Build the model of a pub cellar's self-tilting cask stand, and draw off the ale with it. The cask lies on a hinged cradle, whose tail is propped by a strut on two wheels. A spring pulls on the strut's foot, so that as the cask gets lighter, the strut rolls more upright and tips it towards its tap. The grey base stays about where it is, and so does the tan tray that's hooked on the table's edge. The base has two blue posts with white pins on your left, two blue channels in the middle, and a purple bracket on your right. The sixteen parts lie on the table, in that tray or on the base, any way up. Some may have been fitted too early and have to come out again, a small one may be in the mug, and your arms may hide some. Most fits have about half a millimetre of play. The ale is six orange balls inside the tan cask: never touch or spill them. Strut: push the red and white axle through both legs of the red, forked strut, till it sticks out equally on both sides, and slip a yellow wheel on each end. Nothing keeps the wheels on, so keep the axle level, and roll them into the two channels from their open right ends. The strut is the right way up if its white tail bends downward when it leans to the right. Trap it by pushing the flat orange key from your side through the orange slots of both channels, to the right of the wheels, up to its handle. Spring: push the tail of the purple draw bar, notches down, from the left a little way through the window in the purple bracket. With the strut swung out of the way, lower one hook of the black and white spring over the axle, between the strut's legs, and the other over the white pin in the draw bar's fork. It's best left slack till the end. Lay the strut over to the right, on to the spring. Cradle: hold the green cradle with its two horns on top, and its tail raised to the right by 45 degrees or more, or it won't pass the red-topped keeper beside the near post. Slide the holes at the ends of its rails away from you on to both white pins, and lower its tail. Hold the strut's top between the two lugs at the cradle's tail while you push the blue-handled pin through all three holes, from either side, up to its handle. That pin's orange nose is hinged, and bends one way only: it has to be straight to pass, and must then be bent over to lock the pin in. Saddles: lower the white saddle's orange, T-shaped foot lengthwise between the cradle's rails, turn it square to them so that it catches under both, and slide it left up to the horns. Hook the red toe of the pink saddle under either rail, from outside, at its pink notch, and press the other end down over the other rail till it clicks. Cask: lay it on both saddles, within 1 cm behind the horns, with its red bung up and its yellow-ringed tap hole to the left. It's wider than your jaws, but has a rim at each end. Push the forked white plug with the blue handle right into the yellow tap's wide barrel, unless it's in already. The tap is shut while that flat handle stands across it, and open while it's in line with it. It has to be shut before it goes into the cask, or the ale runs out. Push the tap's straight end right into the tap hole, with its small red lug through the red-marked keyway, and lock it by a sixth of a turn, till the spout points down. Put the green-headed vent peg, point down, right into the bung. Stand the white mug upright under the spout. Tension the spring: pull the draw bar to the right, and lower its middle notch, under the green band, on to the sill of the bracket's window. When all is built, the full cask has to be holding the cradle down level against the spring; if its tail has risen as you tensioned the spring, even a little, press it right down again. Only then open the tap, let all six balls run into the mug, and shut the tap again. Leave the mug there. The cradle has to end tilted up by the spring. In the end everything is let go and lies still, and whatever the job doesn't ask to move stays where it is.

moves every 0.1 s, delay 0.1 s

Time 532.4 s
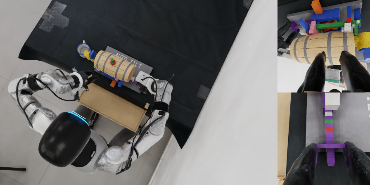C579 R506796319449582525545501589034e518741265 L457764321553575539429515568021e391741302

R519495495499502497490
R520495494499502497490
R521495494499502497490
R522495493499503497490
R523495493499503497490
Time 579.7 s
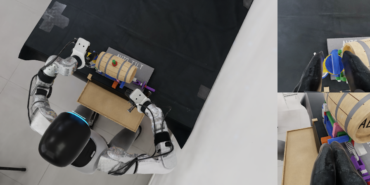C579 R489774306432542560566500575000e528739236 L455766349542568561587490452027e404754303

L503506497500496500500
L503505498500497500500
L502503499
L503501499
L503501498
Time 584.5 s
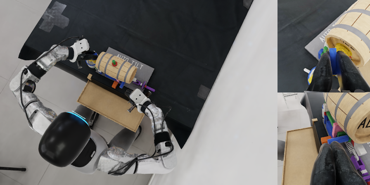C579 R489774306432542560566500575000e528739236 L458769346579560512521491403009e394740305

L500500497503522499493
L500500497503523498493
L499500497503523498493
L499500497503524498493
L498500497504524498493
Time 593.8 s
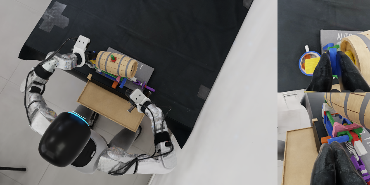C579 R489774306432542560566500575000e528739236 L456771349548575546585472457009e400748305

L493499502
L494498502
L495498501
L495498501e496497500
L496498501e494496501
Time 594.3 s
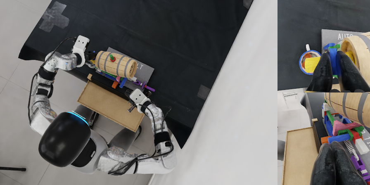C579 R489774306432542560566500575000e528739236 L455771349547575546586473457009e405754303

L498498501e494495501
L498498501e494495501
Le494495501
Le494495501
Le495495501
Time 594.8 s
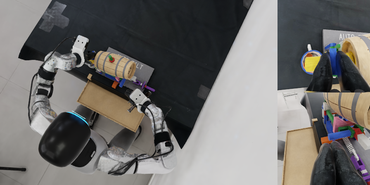C579 R489774306432542560566500575000e528739236 L454771349547575547586473457009e405754303

Le495495501
Le495495501
Le495495501
Le495495501
L500500500501501500493
L500499500503501500493
L500499501504502500493
L500499501504502500493
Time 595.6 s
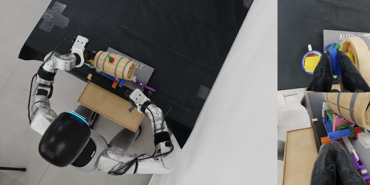C579 R489774306432542560566500575000e528739236 L454771349547574548586474456009e404754303

L500500501503502499493
L500500500504502499493e494499498
L500500500503502500493e494498499
hold
hold
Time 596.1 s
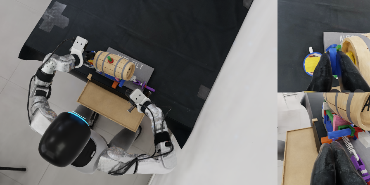C579 R489774306432542560566500575000e528739236 L454771349549571550585476452009e403754302

hold
hold
L501500500500500500514
L501500500500500500514
L501500500499500499511
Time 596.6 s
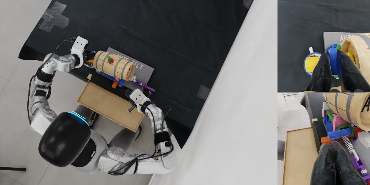C579 R489774306432542560566500575000e528739236 L454771349548572550585477452020e403754302

hold
hold
L501498501
L501498501
hold
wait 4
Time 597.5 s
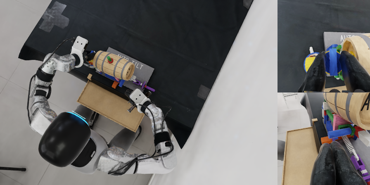C579 R489774306432542560566500575000e528739236 L454771349548572550585476453021e402754301

L497492500503501496500
L495484500506502493500
L489480499510508493500
L484481498513514496500
L479490496515516502500
L478497495516516506500e464483482
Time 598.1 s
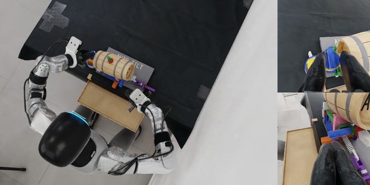C579 R489774306432542560566500575000e528739236 L450765348562561550575475438021e396752297

L479500495517517507500e464479480
L482499495518518507500
L485505492515519505500
L485510492513519504500
L489509495508514503500
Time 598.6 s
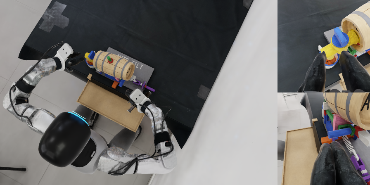C579 R489774306432542560566500575000e528739236 L441768343569557545557495418021e384746289

L491510497505510502500
L492511496502508502500
L491514495501507502500
L492513496501506502500
L493511497500504502500
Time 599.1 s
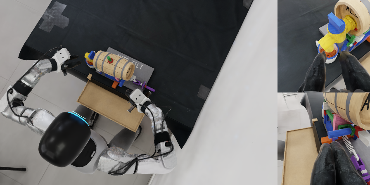C579 R489774306432542560566500575000e528739236 L439772342574555538546499411021e381744286

L494510497500503502500
L494509497499503502500
L494508497500503502500
L494508497
L494508497500502502500
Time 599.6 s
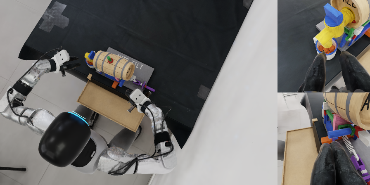C579 R489774306432542560566500575000e528739236 L438775341576556534541500409021e381744285

L495507498
R500500500500500500540 L496505499499501501540
R500500500500500500540 L496504499499500501540
R500500500500500500540 L496503500500500501531
R500500500500500500530 L497502500500499501511
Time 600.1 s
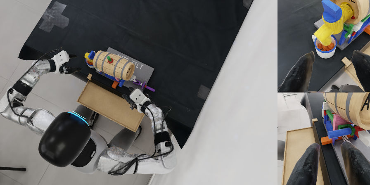C579 R489774306432542560566500575043e528739236 L437776340576556532539500408062e381744285

R500500500500500500517 L497502500
R500500500500500500507 L498502499
hold
hold
hold
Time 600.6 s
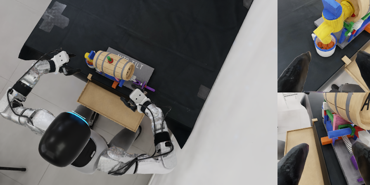C579 R489774306432542560566500575059e528739236 L437777340576557532540500408064e381744284

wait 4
L503500497500495500500
L506499495500490500500
L508498493500488500500
L507497495500492500500
L505499495500494500500
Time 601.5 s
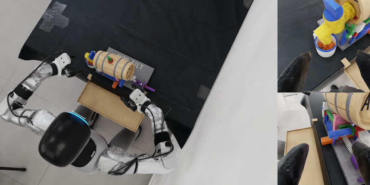C579 R489774306432542560566500575059e528739236 L438776338571557542550501414064e381746282

L505499496499494500500
L505500495499493500500
L505499495499493500500
L506499495500494500500
L506499495500494500500
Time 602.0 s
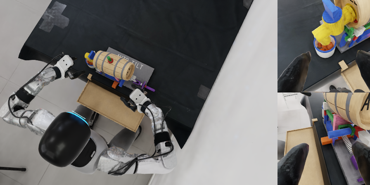C579 R489774306432542560566500575059e528739236 L440776337565558549559501420064e382748280

L505500496500497500500
L503500497
L502500498
L502501498
L502501498
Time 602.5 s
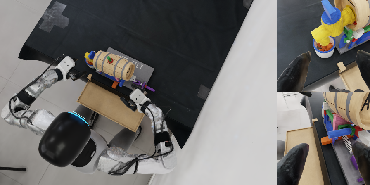C579 R489774306432542560566500575059e528739236 L440776337564557551562501421064e382749280

L502501499
hold
hold
hold
hold
hold
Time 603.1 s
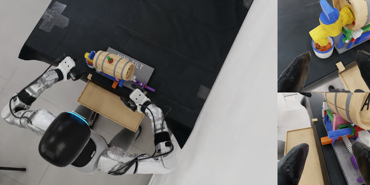C579 R489774306432542560566500575059e528739236 L441776336564558551561501421064e382750280

hold
hold
hold
hold
hold
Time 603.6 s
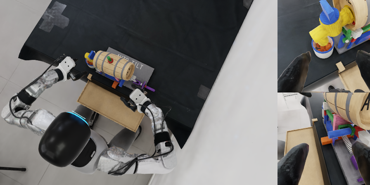C579 R489774306432542560566500575059e528739236 L441776336564557551562501421064e382750280

hold
hold
hold
hold
hold
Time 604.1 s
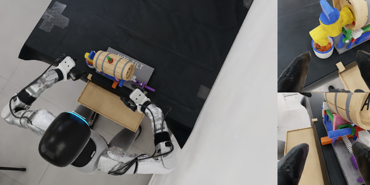C579 R489774306432542560566500575059e528739236 L441776336564557551562501421064e382750280

done
